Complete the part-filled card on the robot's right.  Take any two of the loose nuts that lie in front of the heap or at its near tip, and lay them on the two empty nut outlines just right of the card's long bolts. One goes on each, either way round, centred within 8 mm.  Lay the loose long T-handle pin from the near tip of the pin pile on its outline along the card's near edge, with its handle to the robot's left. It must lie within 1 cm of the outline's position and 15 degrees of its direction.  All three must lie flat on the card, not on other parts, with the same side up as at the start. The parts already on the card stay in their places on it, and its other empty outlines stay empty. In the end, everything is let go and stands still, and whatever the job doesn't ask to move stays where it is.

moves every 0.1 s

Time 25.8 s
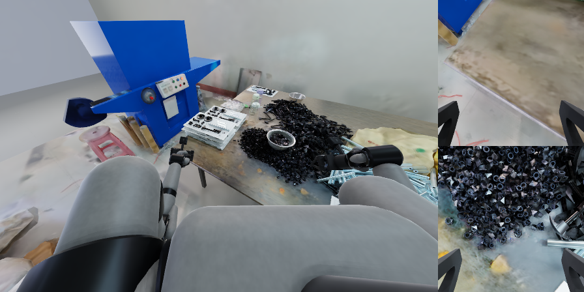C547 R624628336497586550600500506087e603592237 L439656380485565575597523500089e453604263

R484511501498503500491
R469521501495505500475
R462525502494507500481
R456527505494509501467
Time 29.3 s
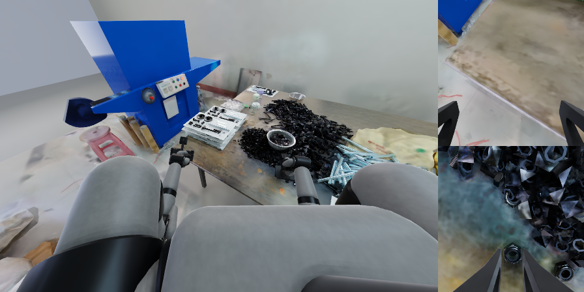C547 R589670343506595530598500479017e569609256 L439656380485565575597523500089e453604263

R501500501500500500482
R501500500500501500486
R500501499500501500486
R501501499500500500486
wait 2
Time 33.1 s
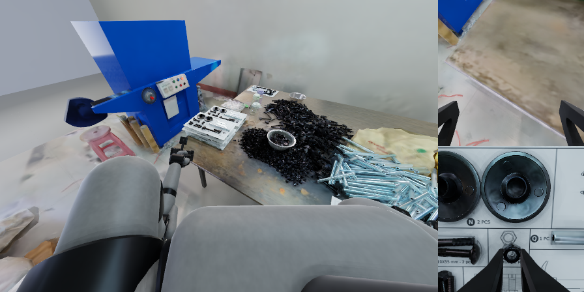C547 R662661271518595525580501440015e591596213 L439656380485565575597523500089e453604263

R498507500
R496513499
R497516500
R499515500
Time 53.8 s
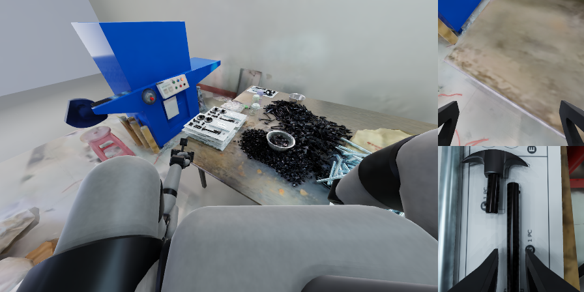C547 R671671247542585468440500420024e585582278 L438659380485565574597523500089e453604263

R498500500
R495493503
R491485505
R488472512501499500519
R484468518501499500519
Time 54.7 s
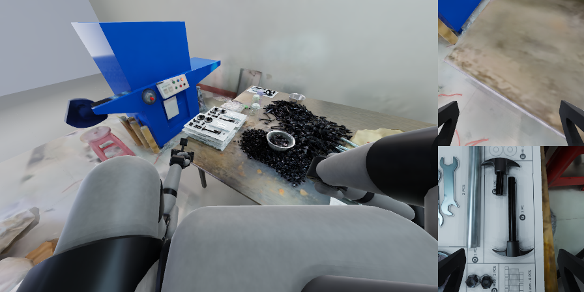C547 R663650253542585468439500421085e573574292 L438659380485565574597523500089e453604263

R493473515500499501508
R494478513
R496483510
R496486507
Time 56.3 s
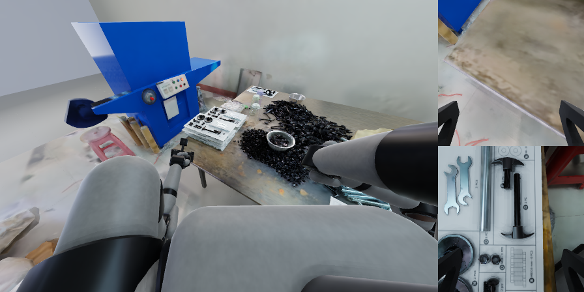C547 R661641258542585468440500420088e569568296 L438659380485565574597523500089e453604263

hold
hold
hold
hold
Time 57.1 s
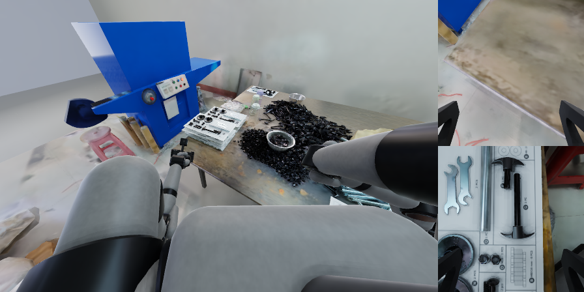C547 R661641258542585468440500420088e569568296 L438659380485565574597523500089e453604263

done
